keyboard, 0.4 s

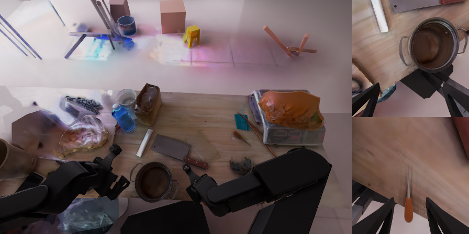R 100 702 21, 0 100 1, 82 -1 58, 46. L -200 549 57, 30 95 10, 82 -21 -53, 92. Base. Camera 745, 0 88 47, 100 -1 0

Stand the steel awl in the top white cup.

R> x1 L> a73 r55 s6 i4 e1 l11 x1
